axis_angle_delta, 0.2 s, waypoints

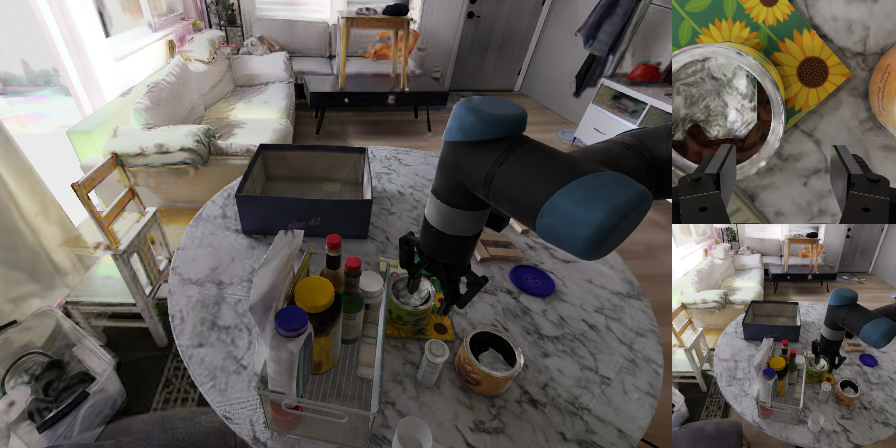R 516 52 108, 0 0 -100, -100 -6 0, 49. Camera 349 394 518, 60 -51 -62, -63 -78 3

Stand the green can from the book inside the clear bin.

position: 0.6 -0.7 -0.6; rotation: -0.01 0.13 -0.99 3.9; gripper: 4.9
